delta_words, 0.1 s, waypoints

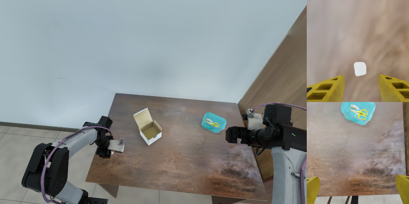R 382 567 287, 4 89 45, 99 2 -11, 94. L -221 832 326, 13 99 -1, -4 -1 -100, 41. Camera 864, 2 77 64, 100 -3 0

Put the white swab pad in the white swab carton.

L right 4 down 9 near 1 ccw 1 close 5
